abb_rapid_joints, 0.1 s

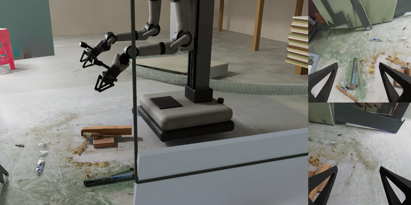R joints 6 15 -1 -98 1 39 0, 589 -273 437, 75 -11 -65, 3 -98 20, 89. L joints 6 13 1 -96 0 40 1, 589 288 432, 73 15 -66, 2 -98 -21, 89. Torso joints 320. Base. Camera 814 1718 882, -31 -89 -34, -94 34 0
T_ROB_R: MoveAbsJ [6.2,15.2,-0.9,-98.2,0.8,39.3,0.1], vmax, fine, tool0;
T_ROB_R: g_MoveTo 89.3;
T_ROB_L: MoveAbsJ [5.5,13.4,1.0,-96.2,-0.1,39.9,1.0], vmax, fine, tool0;
T_ROB_L: g_MoveTo 89.2;
Set_torso [320.0];
Set_base [0.0,0.0,0.0];

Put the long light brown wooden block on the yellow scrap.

T_ROB_L: g_MoveTo 89.8;
Set_base [7.3,-0.4,0.0];
